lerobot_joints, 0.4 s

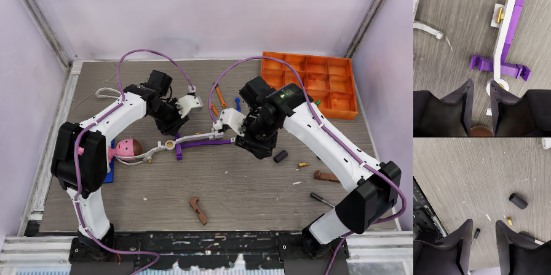R joints 34 88 87 -78 -9 -41, 227 -146 195, 6 25 -97, 97 -24 0, 30. L joints -24 109 83 -43 20 43, 367 107 84, 17 -45 -88, -94 -34 -1, 20. Camera -162 -9 962, 49 1 -87, -1 -100 -2
{"right_j1.pos": 33.9, "right_j2.pos": 88.0, "right_j3.pos": 86.7, "right_j4.pos": -77.9, "right_j5.pos": -9.1, "right_j6.pos": -40.6, "right_grip.pos": 33, "left_j1.pos": -23.7, "left_j2.pos": 109.0, "left_j3.pos": 83.1, "left_j4.pos": -42.9, "left_j5.pos": 19.9, "left_j6.pos": 43.1, "left_grip.pos": 22}

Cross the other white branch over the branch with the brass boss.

{"right_j1.pos": 33.9, "right_j2.pos": 88.0, "right_j3.pos": 86.7, "right_j4.pos": -77.9, "right_j5.pos": -9.1, "right_j6.pos": -40.6, "right_grip.pos": 34, "left_j1.pos": -18.7, "left_j2.pos": 117.9, "left_j3.pos": 98.9, "left_j4.pos": -53.5, "left_j5.pos": 18.8, "left_j6.pos": 60.2, "left_grip.pos": 22}
